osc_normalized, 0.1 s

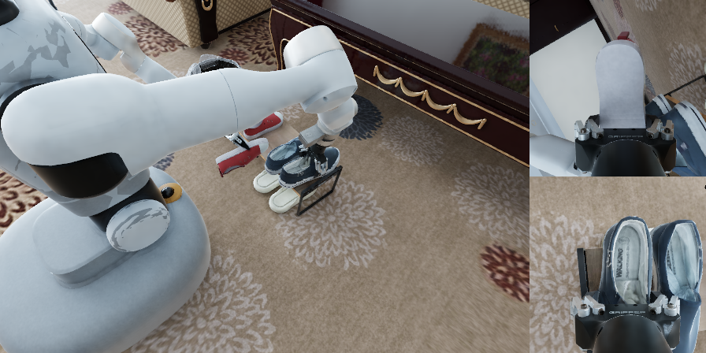R 549 -185 178, -2 14 -99, 17 98 13, 84. L 401 -54 272, 2 -100 0, 47 1 -88, 77. Camera 11 -527 1003, 39 42 -82, 74 -68 1

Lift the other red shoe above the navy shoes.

[-0.001, 0.003, -0.012, 0.005, 0.001, -0.005, 0.14, 0.000, 0.000, 0.000, 0.000, 0.000, 0.000, 0.29]
